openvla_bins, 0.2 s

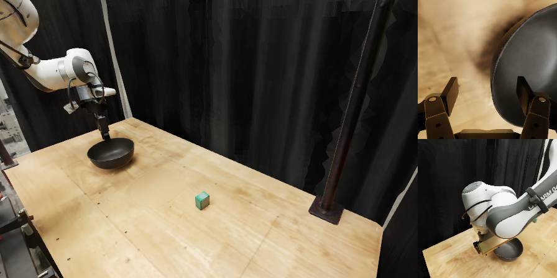R -425 0 878, 17 94 28, 54 15 -83, 68. Camera 489, -2 -87 -49

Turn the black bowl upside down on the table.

129 133 129 128 128 128 196
